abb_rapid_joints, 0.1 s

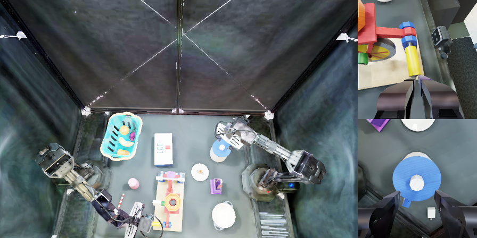R joints -37 -16 24 1 81 97, 161 -246 185, 0 0 -100, 69 72 0, 51. L joints -40 -6 31 27 36 -47, -221 123 142, -13 -57 -81, -98 21 0, 0. Camera -229 5 1247, 44 -1 -90, 2 -100 2
T_ROB_R: MoveAbsJ [-37.4,-15.5,23.8,0.8,80.8,96.8], vmax, fine, tool0;
T_ROB_R: g_MoveTo 50.8;
T_ROB_L: MoveAbsJ [-40.0,-6.2,30.7,27.0,35.9,-46.8], vmax, fine, tool0;
T_ROB_L: g_MoveTo 0.0;

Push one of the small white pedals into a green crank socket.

T_ROB_R: g_MoveTo 51.2;
T_ROB_L: MoveAbsJ [-38.6,-5.0,29.3,26.5,35.8,-45.3], vmax, fine, tool0;
